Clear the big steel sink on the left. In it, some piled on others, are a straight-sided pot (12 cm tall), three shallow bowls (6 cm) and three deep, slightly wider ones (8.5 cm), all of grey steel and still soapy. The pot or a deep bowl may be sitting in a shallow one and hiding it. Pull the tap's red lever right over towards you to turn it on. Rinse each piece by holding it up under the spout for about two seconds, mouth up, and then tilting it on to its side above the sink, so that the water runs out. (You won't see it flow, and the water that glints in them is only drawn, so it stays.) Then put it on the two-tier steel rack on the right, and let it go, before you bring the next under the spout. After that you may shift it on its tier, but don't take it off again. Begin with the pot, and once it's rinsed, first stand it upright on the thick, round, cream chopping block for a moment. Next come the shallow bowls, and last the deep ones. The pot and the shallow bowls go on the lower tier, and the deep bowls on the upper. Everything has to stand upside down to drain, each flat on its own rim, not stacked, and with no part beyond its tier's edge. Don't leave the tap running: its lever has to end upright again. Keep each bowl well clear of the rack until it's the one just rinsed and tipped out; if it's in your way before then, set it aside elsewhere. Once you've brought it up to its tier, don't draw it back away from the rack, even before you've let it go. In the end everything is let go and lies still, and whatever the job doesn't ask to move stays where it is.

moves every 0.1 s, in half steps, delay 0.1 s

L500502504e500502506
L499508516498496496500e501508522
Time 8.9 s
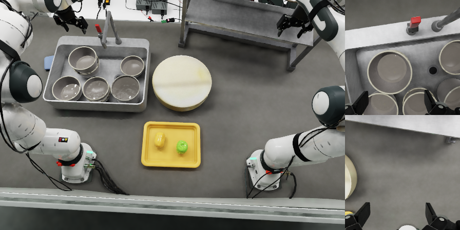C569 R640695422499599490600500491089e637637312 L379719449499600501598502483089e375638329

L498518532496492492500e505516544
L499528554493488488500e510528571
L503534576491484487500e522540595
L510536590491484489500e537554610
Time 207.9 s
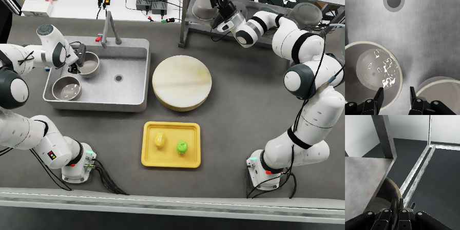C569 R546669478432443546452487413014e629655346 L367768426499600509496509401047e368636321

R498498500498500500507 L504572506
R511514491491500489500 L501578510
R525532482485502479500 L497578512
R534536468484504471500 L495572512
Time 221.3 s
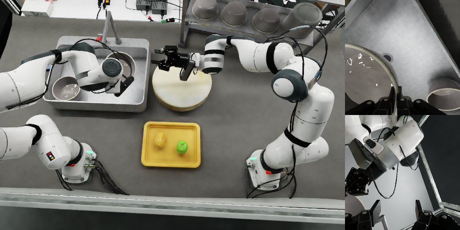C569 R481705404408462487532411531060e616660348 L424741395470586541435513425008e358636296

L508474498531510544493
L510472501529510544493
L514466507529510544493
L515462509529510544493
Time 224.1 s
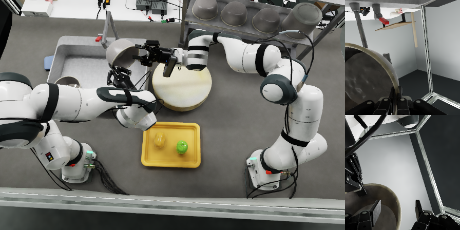C569 R459695403408463487532409527060e605664347 L431710397445488582419485443008e390636307

R466500534492498500500 L494500500
R466502534492498500500 L494500500
R466504532494498500500 L494500500
R466506532494498500500 L494500500
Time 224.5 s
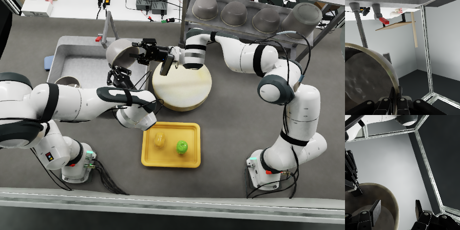C569 R456693404408462487533410528060e603666348 L431710397445488582419485443008e390636307

R470508530494498498500 L494500500
R476510530494498498500 L494498500
R482512527 L494498500
R486512525 L496498500
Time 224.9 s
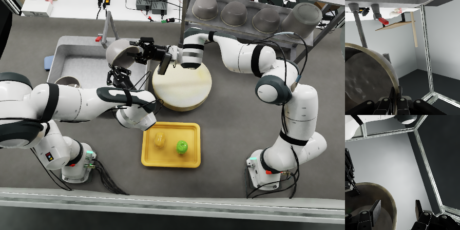C569 R453692405408462487533410529060e602667349 L430711397445488582419483443008e390636307

R486514525 L498496500
R486514525 L498496500
R486514525 L498496500
R487514523 L498496500
R487514523 L498496500
R487510521
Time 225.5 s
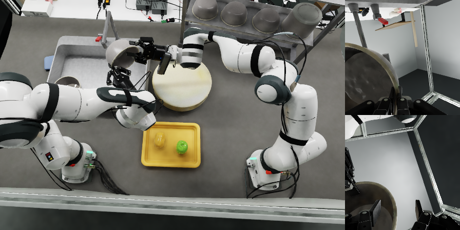C569 R453693406408462488533410530060e602668349 L430711397445488582419483443008e390636307

R489506519
R491504517
R491502515
R493502514
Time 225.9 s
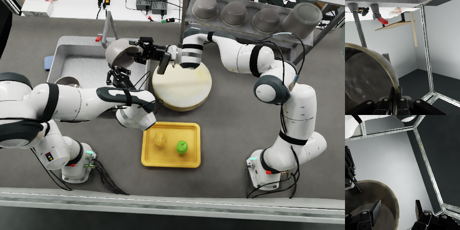C569 R452693407408462488533411530060e601669349 L430710397445488582419483443008e390636307

R493502514
R493504514
R493504514
R493504514 L500504500
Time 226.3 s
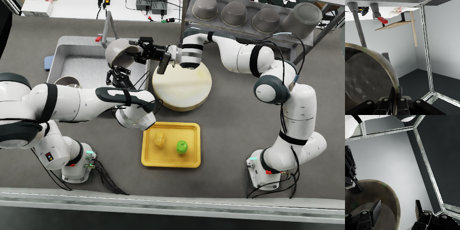C569 R452693407408462488533411530060e601669349 L430710397445488582419483443008e389636307

R493504514
R493504514
R493504510
R494502506
R494502502
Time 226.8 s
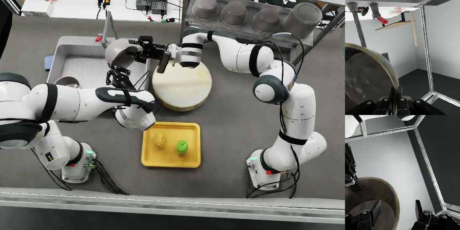C569 R452694408408463488532410531060e601670350 L430710397445488582419483443008e389636307

hold
R498498496
R500496496
R500496496
